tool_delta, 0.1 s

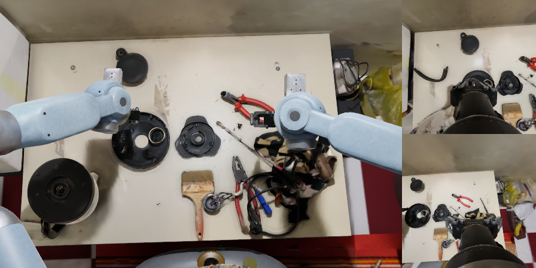R 188 1172 359, 1 96 27, 100 0 -2, 103. L -196 1272 391, 0 98 17, 100 0 -3, 21. Camera 1343, 0 96 27, 100 0 0

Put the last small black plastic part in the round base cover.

R500500500500500500501 L503524506499500501479
